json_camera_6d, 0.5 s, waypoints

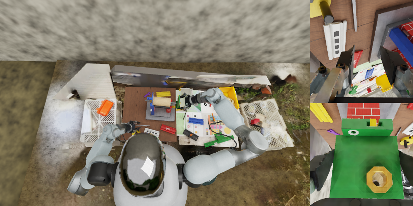R 176 4 1205, -69 18 70, -9 94 -33, 82. L -115 175 1236, 56 -1 83, 8 -99 -7, 34. Camera 1337, 0 -33 -94
{"right": {"position": [0.176, 0.004, 1.205], "rotation": [0.715, 0.294, 0.634, -0.092, 0.939, -0.332], "gripper": 0.082}, "left": {"position": [-0.115, 0.175, 1.236], "rotation": [-0.825, -0.102, 0.556, 0.079, -0.995, -0.065], "gripper": 0.034}}

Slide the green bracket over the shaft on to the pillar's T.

{"right": {"position": [0.160, 0.001, 1.198], "rotation": [0.707, 0.294, 0.643, -0.083, 0.938, -0.338], "gripper": 0.068}, "left": {"position": [-0.115, 0.175, 1.236], "rotation": [-0.825, -0.102, 0.556, 0.079, -0.995, -0.065], "gripper": 0.035}}
